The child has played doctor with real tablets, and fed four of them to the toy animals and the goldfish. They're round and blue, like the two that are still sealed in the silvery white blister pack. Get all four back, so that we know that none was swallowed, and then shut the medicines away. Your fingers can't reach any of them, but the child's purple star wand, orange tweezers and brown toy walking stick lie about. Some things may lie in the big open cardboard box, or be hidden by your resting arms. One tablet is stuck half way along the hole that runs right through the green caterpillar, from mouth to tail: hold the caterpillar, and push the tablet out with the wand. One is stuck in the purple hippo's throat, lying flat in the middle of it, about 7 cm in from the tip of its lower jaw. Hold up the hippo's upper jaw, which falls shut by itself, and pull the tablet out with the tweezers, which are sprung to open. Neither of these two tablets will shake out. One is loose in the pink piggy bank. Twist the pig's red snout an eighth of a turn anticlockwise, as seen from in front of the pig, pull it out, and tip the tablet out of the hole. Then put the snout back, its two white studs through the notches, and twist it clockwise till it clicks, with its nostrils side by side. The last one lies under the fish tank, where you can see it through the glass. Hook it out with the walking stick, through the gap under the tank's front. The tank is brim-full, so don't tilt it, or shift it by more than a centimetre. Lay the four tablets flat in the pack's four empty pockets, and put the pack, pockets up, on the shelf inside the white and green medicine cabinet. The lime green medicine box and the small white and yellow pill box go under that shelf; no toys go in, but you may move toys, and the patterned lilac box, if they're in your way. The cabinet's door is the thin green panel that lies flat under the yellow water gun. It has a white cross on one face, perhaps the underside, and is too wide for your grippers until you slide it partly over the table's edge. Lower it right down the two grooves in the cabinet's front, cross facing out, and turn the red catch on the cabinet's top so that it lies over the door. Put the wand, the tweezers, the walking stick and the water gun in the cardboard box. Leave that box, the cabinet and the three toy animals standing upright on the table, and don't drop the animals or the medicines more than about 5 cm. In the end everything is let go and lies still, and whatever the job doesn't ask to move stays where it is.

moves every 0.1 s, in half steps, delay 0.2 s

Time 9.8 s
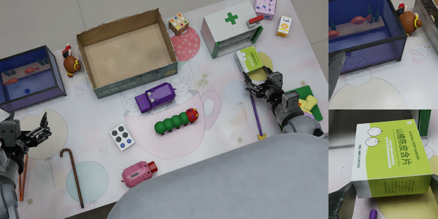C575 R572797363469550581593499537067e605695237 L405748314499559581600498502089e439688171

R494502499
R494502499
R494502499
R494502499
R494502499
R494502499
R494502499
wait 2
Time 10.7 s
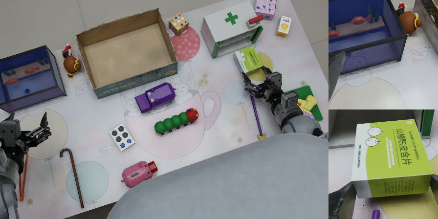C575 R571797363468550580593499537067e604695238 L405748314499559581600498502089e439688171

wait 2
R493506519
R484512539503500497490
R478506556
R474502562
R478500565
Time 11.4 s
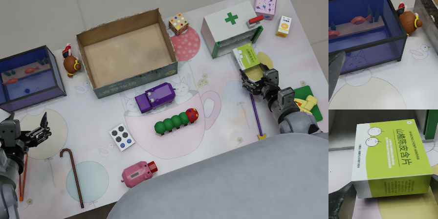C575 R568799368468550581593498538067e602697243 L405748314499559581600498502089e439688171

R476500564
R483500541
R485500533
R488504530
